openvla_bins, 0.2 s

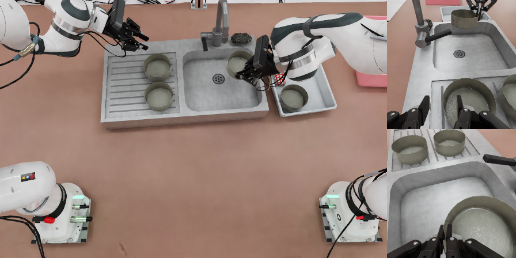R 180 -213 1035, -67 11 73, 21 -92 33, 8. L -192 -342 1041, 77 24 59, -1 93 -36, 43. Camera 1037, -1 -36 -93

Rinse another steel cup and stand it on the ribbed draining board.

117 129 132 128 127 129 0 128 128 128 128 128 128 123
